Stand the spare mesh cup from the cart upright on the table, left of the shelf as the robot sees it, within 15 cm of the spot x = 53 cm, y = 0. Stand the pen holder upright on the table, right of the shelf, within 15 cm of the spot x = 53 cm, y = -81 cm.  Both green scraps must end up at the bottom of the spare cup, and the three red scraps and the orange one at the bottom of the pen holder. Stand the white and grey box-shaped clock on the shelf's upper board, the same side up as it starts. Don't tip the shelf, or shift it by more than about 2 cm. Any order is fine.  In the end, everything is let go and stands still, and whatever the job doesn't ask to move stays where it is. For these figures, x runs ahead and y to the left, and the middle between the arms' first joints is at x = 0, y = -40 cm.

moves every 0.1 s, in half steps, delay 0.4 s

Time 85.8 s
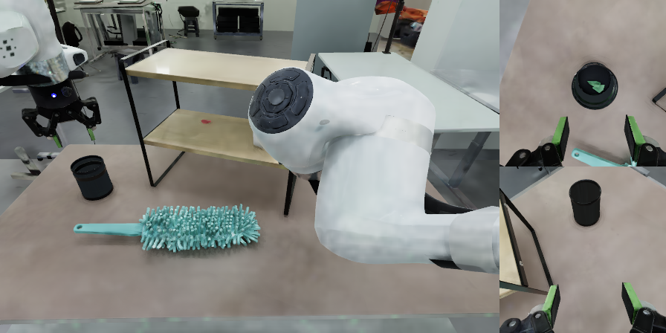C537 R544590358543571555579500439074e598504245 L398591390489598519585500552065e392500262

R457492512510500495500
R444492517512498492500
R419494516515498489500
R448496516510500495500
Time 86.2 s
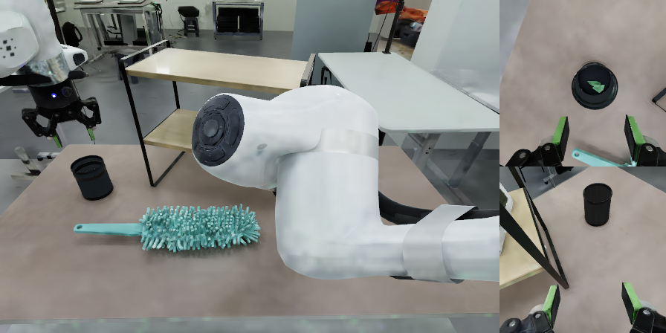C537 R532589358547564561579500439074e591502253 L398591390489598519585500552065e392500262

R456492522511500494500
R443490525515498492500
R422494527516498491500
R453496525508500497500
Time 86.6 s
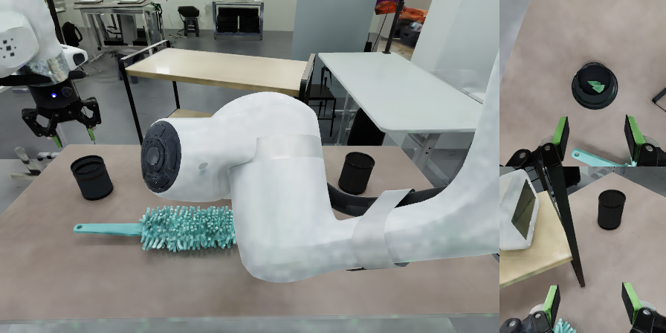C537 R521589361549557566580500440074e585502267 L398591390489598519585500552065e392500262

R462492525511500497500
R459484525515498492500
R454496531514498491500
R464502535510500495500
